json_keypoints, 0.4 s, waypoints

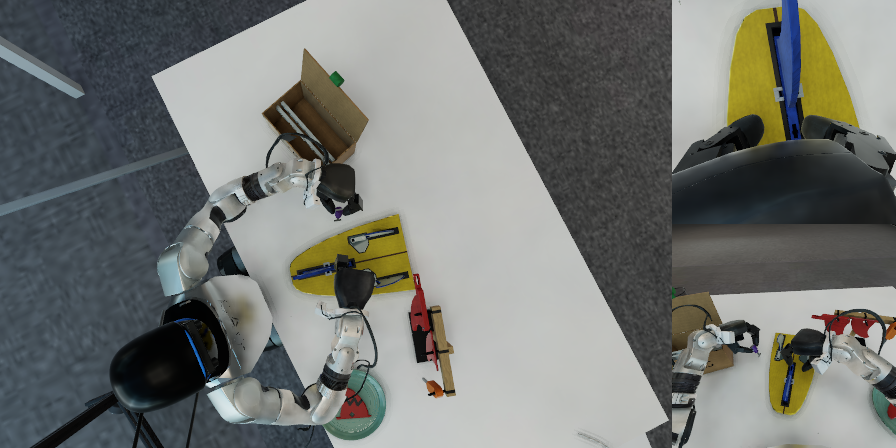R 272 -15 91, -26 23 -94, 36 92 13, 30, tips -23 62 122, -24 106 122, -53 48 55. L 336 131 98, -28 -57 -77, 80 -58 14, 16, tips 23 69 120, 27 102 117, 58 47 55. Camera 298 64 1049, 2 4 -100, 92 -40 0
{"right": {"points": [302.7, -42.4, 203.7, 263.0, -38.1, 87.8, 281.1, 8.4, 94.2], "thumb": [-23.5, 62.0, 122.0], "index": [-23.6, 106.3, 122.5], "middle": [-53.4, 47.6, 54.9]}, "left": {"points": [369.0, 199.1, 190.2, 350.0, 120.1, 100.2, 321.0, 141.0, 95.1], "thumb": [22.8, 69.3, 119.9], "index": [27.1, 102.4, 117.0], "middle": [58.0, 47.0, 55.4]}}

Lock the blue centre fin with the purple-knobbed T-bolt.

{"right": {"points": [281.1, -117.9, 234.8, 269.9, -80.5, 117.9, 305.5, -42.8, 140.2], "index": [-23.4, 105.4, 122.3], "middle": [-53.4, 47.6, 54.8]}, "left": {"points": [368.9, 199.0, 190.1, 343.5, 124.7, 98.9, 327.4, 136.3, 96.1], "thumb": [22.8, 69.2, 119.9], "index": [27.1, 102.5, 117.1], "middle": [58.0, 47.0, 55.3]}}
